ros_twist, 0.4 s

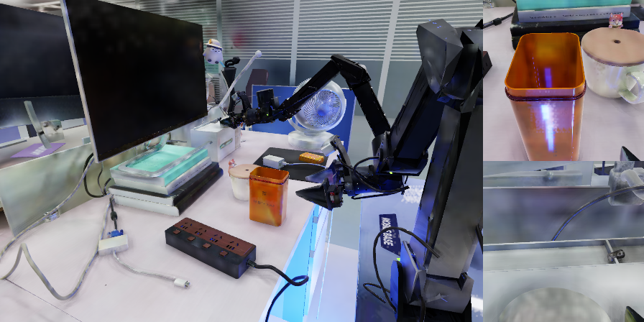R 602 -328 147, 98 -3 -22, -3 -100 0, 87. L 208 62 107, 95 -2 -30, -2 -100 -1, 86. Camera 109 639 377, 39 -85 -35, -91 -41 0

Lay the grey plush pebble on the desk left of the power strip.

right_twist: {linear: {x: 0.001, y: 0.000, z: 0.000}, angular: {x: 0.00, y: 0.00, z: 0.00}}
right_gripper: {position: 0.087}
left_twist: {linear: {x: 0.000, y: 0.000, z: 0.000}, angular: {x: 0.00, y: 0.00, z: 0.00}}
left_gripper: {position: 0.087}
